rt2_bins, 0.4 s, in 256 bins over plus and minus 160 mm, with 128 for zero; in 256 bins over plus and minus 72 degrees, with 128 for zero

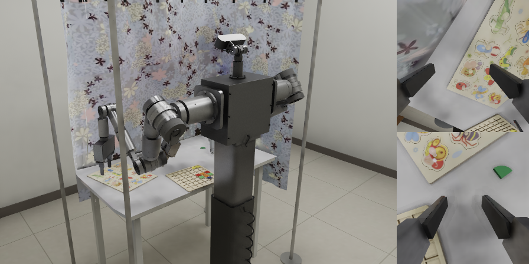R 440 112 49, 16 43 -89, 93 -37 -1, 45. L 467 428 100, 3 2 -100, 65 -76 0, 80. Camera -1029 1088 868, 72 -61 -34, -64 -76 0

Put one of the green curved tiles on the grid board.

0 184 157 120 128 128 114 110 128 128 128 128 128 128 0
